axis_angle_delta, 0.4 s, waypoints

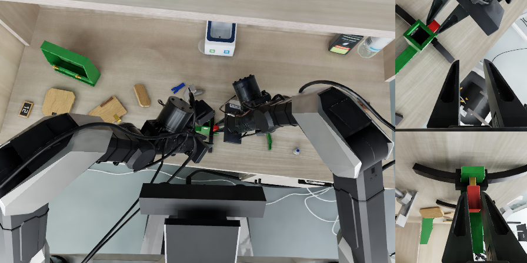R 349 -57 50, 4 51 -86, -100 4 -2, 12. L 293 -22 131, 16 -63 -76, -71 -61 35, 22. Camera 152 -2 830, 23 0 -97, 2 -100 0

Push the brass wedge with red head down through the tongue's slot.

right position: 0.0 -0.1 -0.7; rotation: 0.80 0.55 0.22 0.4; gripper: 0.0
left position: 0.0 0.0 0.0; rotation: -0.70 0.44 0.56 0.1; gripper: 2.3
